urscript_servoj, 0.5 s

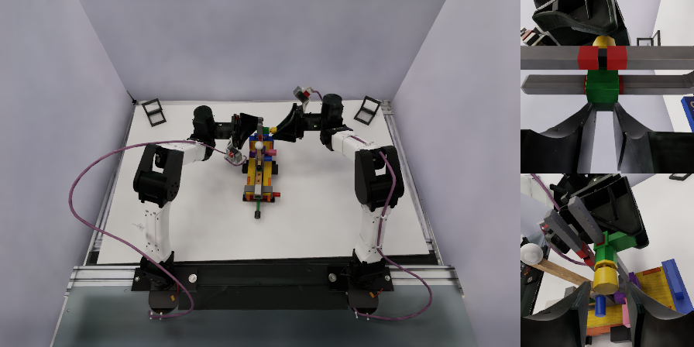R joints 12 118 81 27 -76 16, 431 -50 199, 5 100 -4, 90 -6 -43, 38. L joints -17 124 78 49 76 86, 464 7 206, -4 -100 1, -1 -1 -100, 20. Camera -184 -1 961, 51 1 -86, 0 -100 -1
servoj([0.2042, 2.0578, 1.4126, 0.4674, -1.3254, 0.2737]) # right
rq_move(153) # right
servoj([-0.2918, 2.1637, 1.3574, 0.8624, 1.3268, 1.4986]) # left
rq_move(201) # left

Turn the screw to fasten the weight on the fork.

servoj([0.2310, 1.9224, 1.1703, 0.6193, -1.2909, -0.9977]) # right
rq_move(210) # left
